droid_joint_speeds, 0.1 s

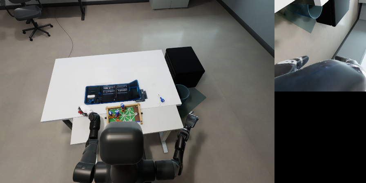R joints -8 -23 -24 3 -89 14 1, 428 -549 128, 71 -39 -59, 59 -13 80, 48, tips -34 81 169, -36 148 180, -33 94 115, -52 94 112, -70 99 108. L joints -36 12 5 36 135 19 -38, 531 429 21, 1 67 -74, 92 29 28, 15, tips 3 93 163, 5 134 174, 14 99 111, 32 102 111, 50 107 111. Camera -87 -48 1237, 57 -3 -82, -3 -100 2

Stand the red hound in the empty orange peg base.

[0.00, 0.00, 0.00, 0.00, 0.00, 0.00, 0.00, 0.40, 0.000, 0.000, 0.000, 0.000, 0.000, 0.000, 0.000, 0.000, 0.000, 0.000, 0.000, 0.000, 0.000, 0.000, 0.000, 0.02, 0.04, -0.02, -0.57, 0.07, -0.41, -0.40, 0.93, 0.000, 0.000, 0.000, 0.000, 0.000, 0.000, 0.000, 0.000, 0.000, 0.000, 0.000, 0.000, 0.000, 0.000, 0.000]
